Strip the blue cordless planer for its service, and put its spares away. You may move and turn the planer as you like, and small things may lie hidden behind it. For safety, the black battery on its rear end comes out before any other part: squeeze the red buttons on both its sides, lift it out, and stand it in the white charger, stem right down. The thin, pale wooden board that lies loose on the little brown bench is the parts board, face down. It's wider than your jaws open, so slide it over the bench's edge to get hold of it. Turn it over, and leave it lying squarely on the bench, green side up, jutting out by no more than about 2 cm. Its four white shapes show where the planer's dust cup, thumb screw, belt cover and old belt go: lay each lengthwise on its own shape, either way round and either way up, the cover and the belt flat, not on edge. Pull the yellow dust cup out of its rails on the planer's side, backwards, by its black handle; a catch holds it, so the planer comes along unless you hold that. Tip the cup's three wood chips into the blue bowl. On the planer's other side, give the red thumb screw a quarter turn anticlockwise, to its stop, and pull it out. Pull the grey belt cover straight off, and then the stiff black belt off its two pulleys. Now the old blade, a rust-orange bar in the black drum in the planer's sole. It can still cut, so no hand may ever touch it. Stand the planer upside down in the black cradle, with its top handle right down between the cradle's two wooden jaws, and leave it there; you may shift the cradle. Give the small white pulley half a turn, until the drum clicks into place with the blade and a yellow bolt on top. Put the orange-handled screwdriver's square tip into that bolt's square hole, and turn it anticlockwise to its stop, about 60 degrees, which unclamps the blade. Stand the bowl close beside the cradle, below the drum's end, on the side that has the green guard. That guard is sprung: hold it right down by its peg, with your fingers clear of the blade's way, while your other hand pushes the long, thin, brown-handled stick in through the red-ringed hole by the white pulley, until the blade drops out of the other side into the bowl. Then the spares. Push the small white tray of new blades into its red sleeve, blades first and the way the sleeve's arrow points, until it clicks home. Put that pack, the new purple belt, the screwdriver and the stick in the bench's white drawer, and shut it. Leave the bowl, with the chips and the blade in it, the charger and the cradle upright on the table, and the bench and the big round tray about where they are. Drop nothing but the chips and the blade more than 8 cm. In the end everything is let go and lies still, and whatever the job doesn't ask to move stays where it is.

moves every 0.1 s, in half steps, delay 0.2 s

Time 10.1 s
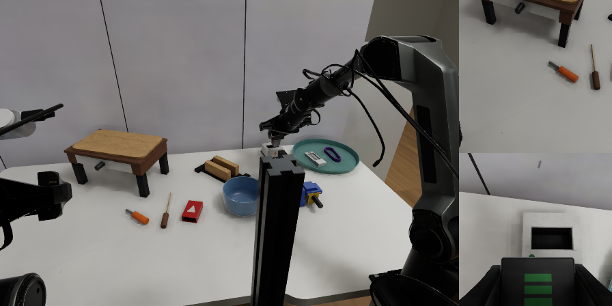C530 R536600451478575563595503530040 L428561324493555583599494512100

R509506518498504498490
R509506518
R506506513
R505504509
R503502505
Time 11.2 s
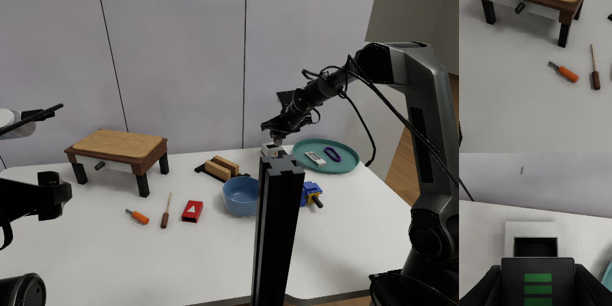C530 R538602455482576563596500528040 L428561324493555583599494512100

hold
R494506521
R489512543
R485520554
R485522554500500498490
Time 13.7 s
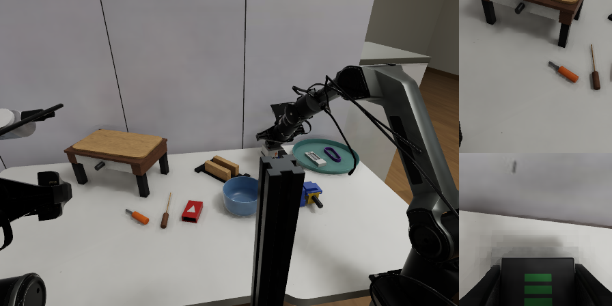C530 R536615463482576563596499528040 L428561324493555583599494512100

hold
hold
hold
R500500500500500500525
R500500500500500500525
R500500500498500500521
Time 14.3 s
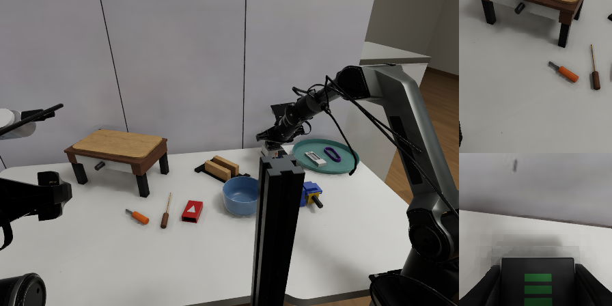C530 R536615463482576563596500528040 L428561324493555583599494512100

hold
hold
hold
hold
R504474474
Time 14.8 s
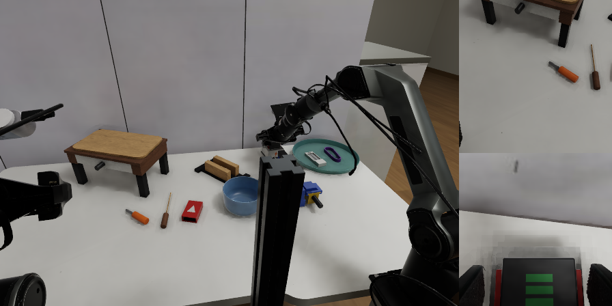C530 R536615463482576563596500528064 L428561324493555583599494512100

R509448451
R492444432496502501472
R472452428494504501472
R454466425492502501484
R446474424489504496500
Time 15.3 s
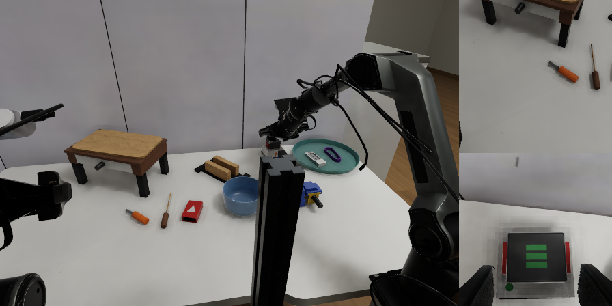C530 R537608457483576562596500526045 L428561324493555583599494512100

R448476426489504494500
R448476426489506494500
R466486447493506495500
R471488446491508494500
R468488438489508494500
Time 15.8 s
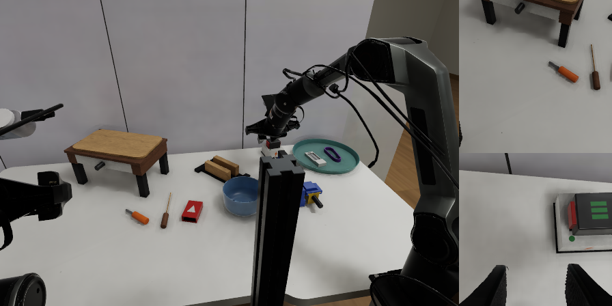C530 R525601443485580558597500524036 L428561324493555583599494512100

R464486427487510494500
R466490415486510498500
R480496407487512502500
R490500405487512504500
R496504406489514504500
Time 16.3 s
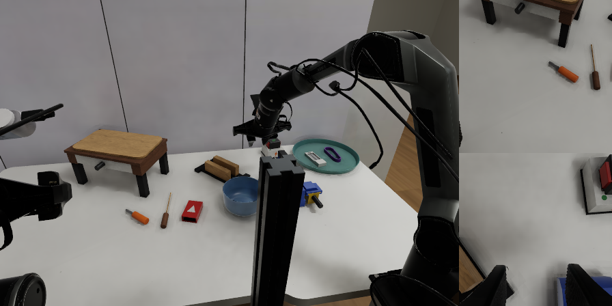C530 R518598431490584553598500519036 L428561324493555583599494512100

R498504406489514502500
R498506404489514502500
R501504433494510501500
R505508436492512499500
R506510428491514494500
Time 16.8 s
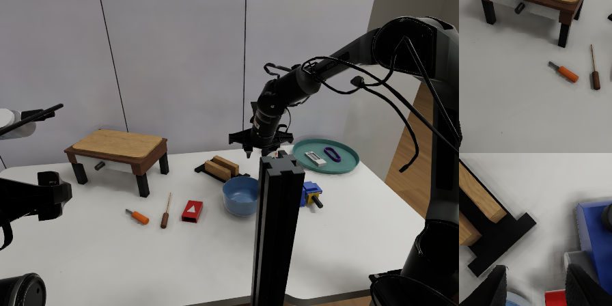C530 R516598414491587548599505510036 L428561324493555583599494512100

R508512418489514492500
R509512435491512492500
R515514446493510495500
R518514454495510495500
R520516455495508495500
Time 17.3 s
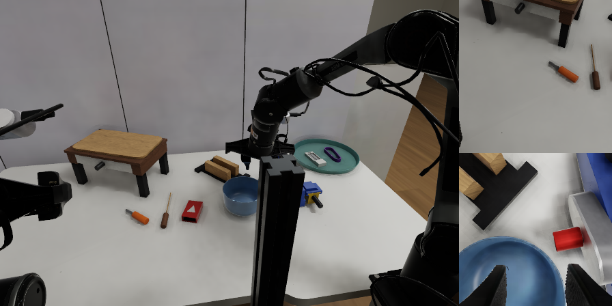C530 R515599400495590544600505502036 L428561324493555583599494512100

R519514461495508493500
R518512469495506493500
R517508474497506495500
R514508476497504495500
R515508474497504495500
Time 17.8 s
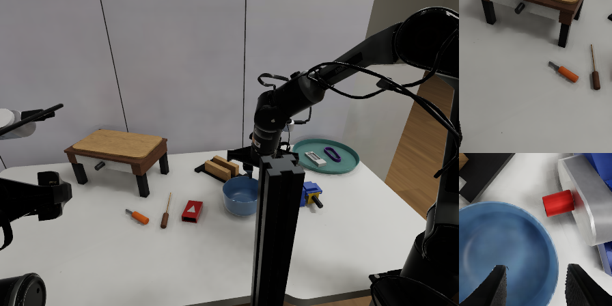C530 R516601393498591541600503497036 L428561324493555583599494512100

R515510474497504495500
R514510476497506495500
R513508482497504495500
R512506488
R512504490
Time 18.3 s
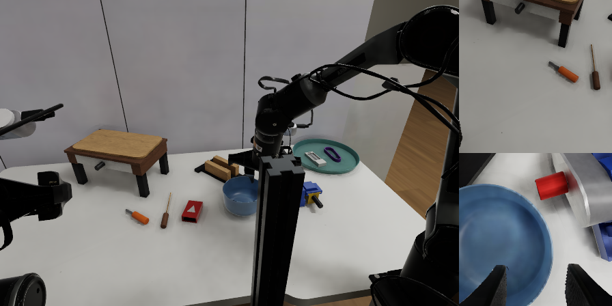C530 R517602389500592539600503494036 L428561324493555583599494512100

R512504490
R512504492
R512504492
R507504493
R505502495
hold
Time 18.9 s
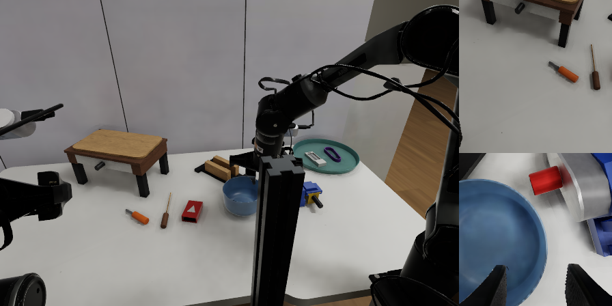C530 R518602388501592538600501493036 L428561324493555583599494512100

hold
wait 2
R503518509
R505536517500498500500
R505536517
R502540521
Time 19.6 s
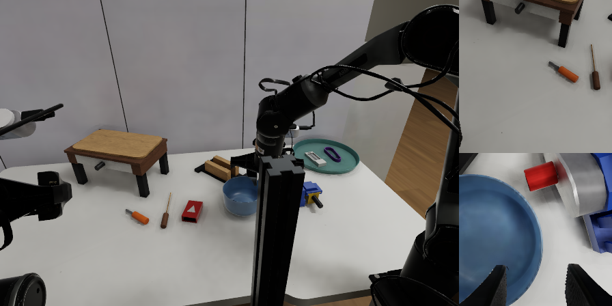C530 R519603388503592538600500493036 L428561324493555583599494512100

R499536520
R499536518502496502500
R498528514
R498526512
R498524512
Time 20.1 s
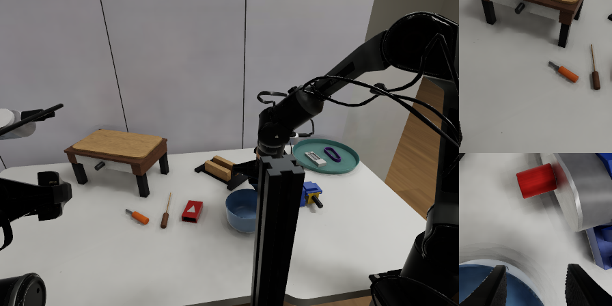C530 R520609390503592538600500494036 L428561324493555583599494512100

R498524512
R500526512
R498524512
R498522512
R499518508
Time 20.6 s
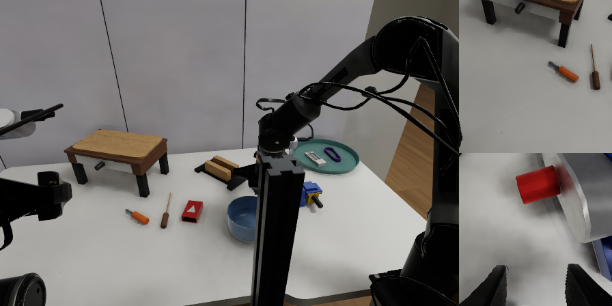C530 R520613392502592539600500494036 L428561324493555583599494512100

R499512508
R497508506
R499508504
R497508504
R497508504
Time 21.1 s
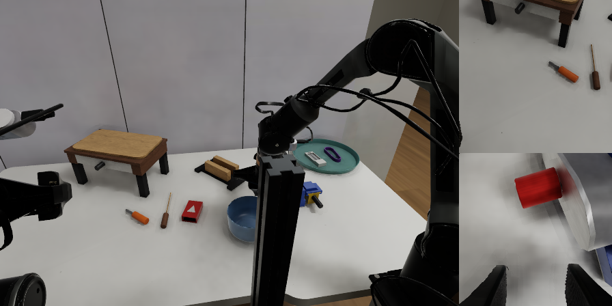C530 R520615393502592539600500494036 L428561324493555583599494512100

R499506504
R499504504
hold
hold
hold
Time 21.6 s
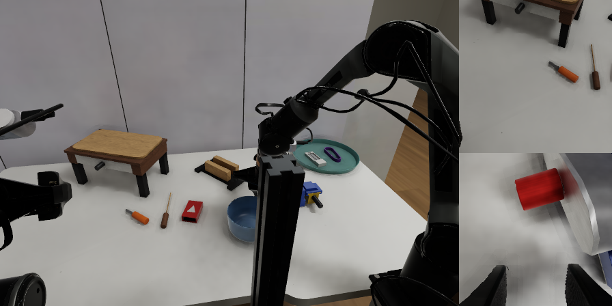C530 R520615393502592538600500495036 L428561324493555583599494512100

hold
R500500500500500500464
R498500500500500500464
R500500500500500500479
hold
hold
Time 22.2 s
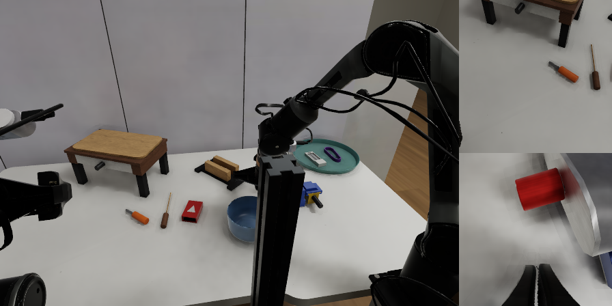C530 R520616393502592538600500495001 L428561324493555583599494512100

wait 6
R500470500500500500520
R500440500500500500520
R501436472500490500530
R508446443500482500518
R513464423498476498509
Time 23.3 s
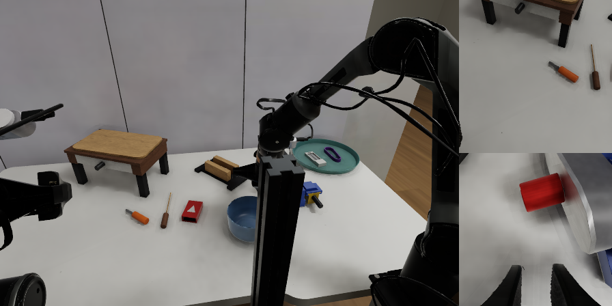C530 R520612393500592538600501496023 L428561324493555583599494512100

R514480431499480496500
R511484439498482498500
R509486447498484498500
R511488451498486498500
R509490457498488498500
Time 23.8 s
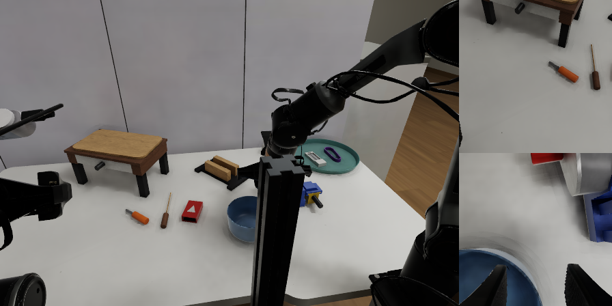C530 R521605383496592538600502508036 L428561324493555583599494512100

R508492463500490498500
R509492469500492498500
R509494473498494498500
R508494477500494498500
R508494477500494498500
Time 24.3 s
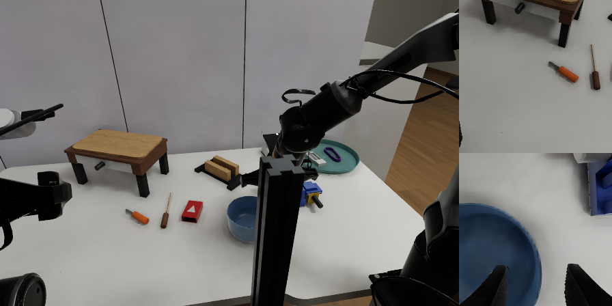C530 R522603375492592538599502517036 L428561324493555583599494512100

R510494475498494498500
R509494481
R508496487
R508498491
R508500491
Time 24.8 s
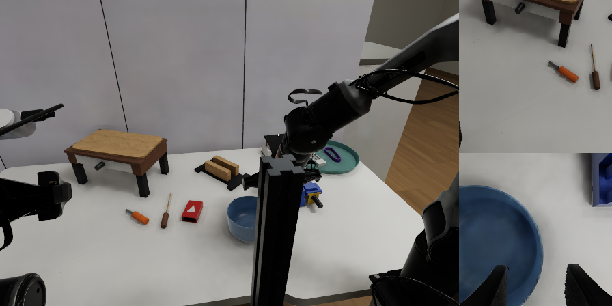C530 R522602372490592538598502520036 L428561324493555583599494512100

R508500491
R505500493
R503500496
hold
hold
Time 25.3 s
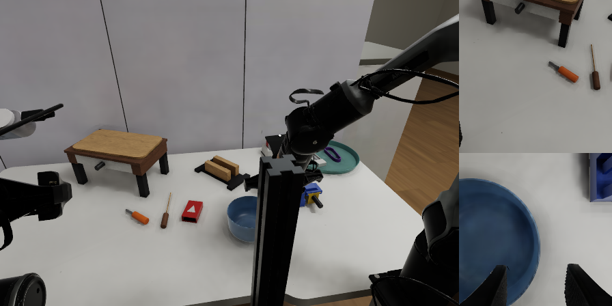C530 R523602371491592537598501520036 L428561324493555583599494512100

hold
R499518508
R497536516500498500500
R497546520
R492546521
R493540519502498502500
R494528513
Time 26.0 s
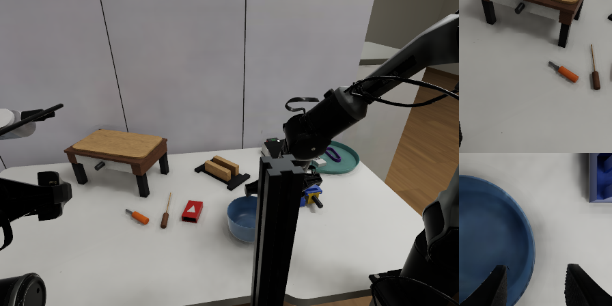C530 R524607372493593537598499522036 L428561324493555583599494512100

R494524511
R494522509
R494524509
R494524509
R496524510
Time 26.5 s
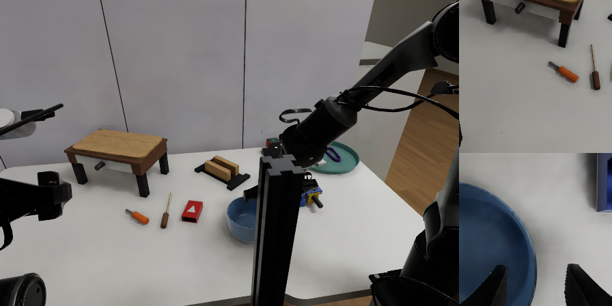C530 R523611374492592538597499523036 L428561324493555583599494512100

R496524510
R497518508
R497512506
R497510504
R498508502
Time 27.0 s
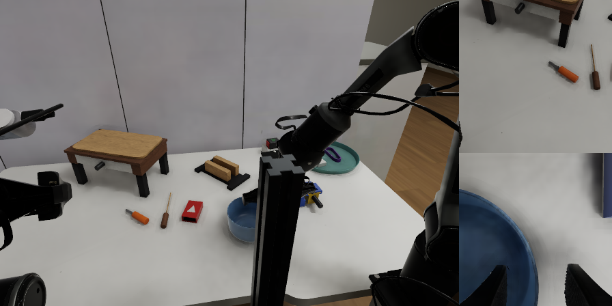C530 R523614375492592538597499523036 L427561324493555583599494512100

R498508502
R498508502
R498506502
hold
hold
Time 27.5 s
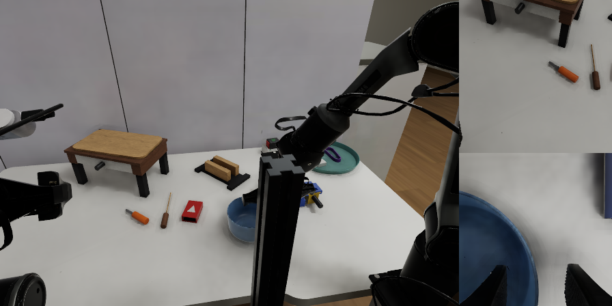C530 R523615376492592538597499522036 L427561324493555583599494512100

hold
hold
hold
hold
R500500500500498500464
R500500500500498500464
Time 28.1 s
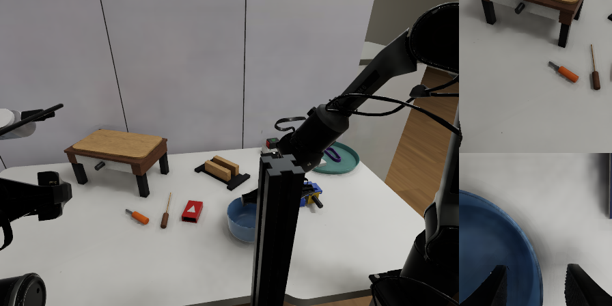C530 R522616375491592537597501523036 L427561324493555583599494512100

R500500500500498500478
R502500500500500500496
hold
hold
hold
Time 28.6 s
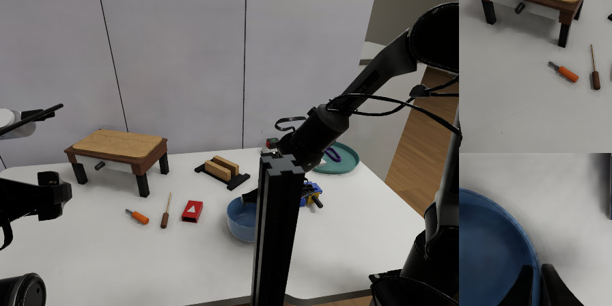C530 R522616376490592537597501523005 L427561324493555583599494512100

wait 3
R500472498 L497502530494510509500
R500444498 L494504560486520520500
R500444500 L494504558489518518500
R497448508 L493508566486520522460
R493456515 L493514574484524524460
R491464515 L496512560486520520460
R489464541504506503496 L496508556489520518460
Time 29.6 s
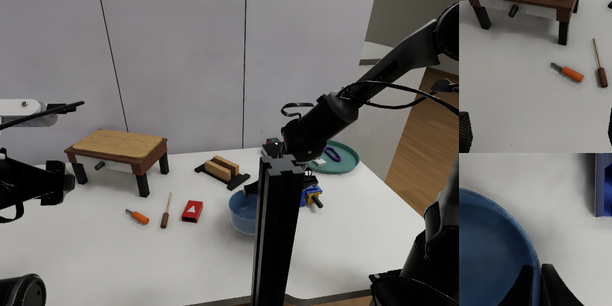C530 R523610375491593536597500523005 L427561332495559580600503504086

R487462565504512503496 L497508554489518518460
R486458583506516503496 L496508560488520520462
R489472561504512501496 L496502546493514515478
R492476559502510502496 L496502548493516517500
R490474567501512504496 L497504554491518519500
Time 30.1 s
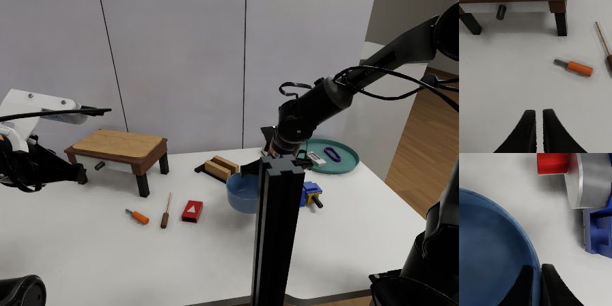C530 R522603385492592539598501517005 L426565345498568573598517487002

R490470583503514507496 L495506562488520520500
R489474563503510505496 L496504548493516515500
R491478563502510502496 L497504550493516515500
R494482570502510502496 L496506556491518517500
R494480584502512502496 L497508566489518518500
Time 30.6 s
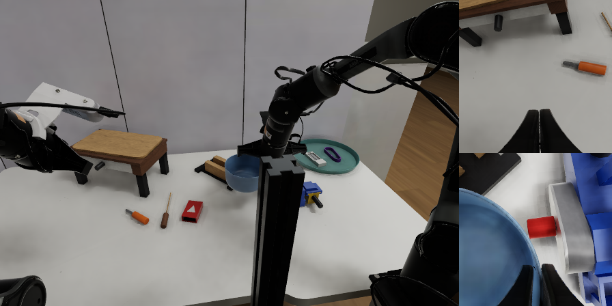C530 R521599398493591541599503510005 L425566354497573568593526476000

R495484564502510502496 L497504550493516515500
R495486564502510500496 L497506550493516515500
R498490571500510500496 L496510556491518519500
R499492587500512500496 L496508568490520521500
R501492565500508500496 L497508552493516515500
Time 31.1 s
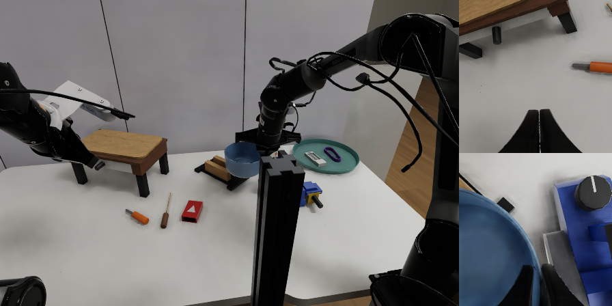C530 R521597413497591542600503502005 L424568365497578563586534463000

R503494563502510502496 L499510553493516517500
R504498570501510504496 L498510557493518517500
R504498584501512506496 L497512566492520521500
R503496565501510506496 L497508550493516515500
R500510559499508504496 L499510555493518517500
